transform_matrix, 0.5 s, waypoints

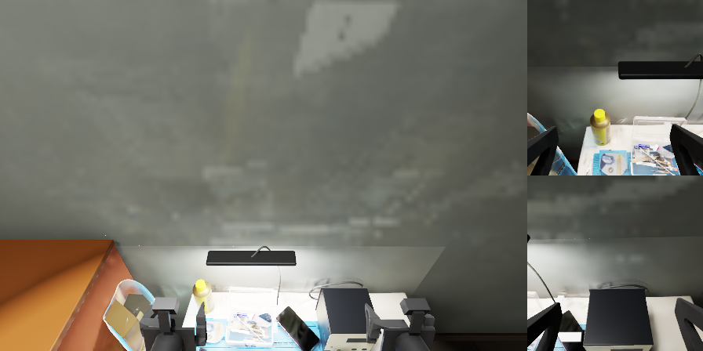R 445 -234 440, 93 2 -36, 1 -100 -1, 89. L 445 247 444, 94 -1 -35, -1 -100 -1, 89. Base. Head 0 38. Camera 154 59 1067, 79 0 -62, 0 -100 0
right matrix: 0.365 0.015 0.931 0.445 -0.007 -1.000 0.018 -0.234 0.931 -0.013 -0.365 0.440; gripper: 0.089
left matrix: 0.350 -0.010 0.937 0.445 -0.008 -1.000 -0.007 0.247 0.937 -0.005 -0.350 0.444; gripper: 0.089
base: 0.000 0.000 0.000
head: 0.000 0.658

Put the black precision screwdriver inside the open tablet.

left matrix: 0.351 -0.010 0.937 0.445 -0.008 -1.000 -0.007 0.247 0.937 -0.005 -0.351 0.443
base: 0.025 -0.001 0.000
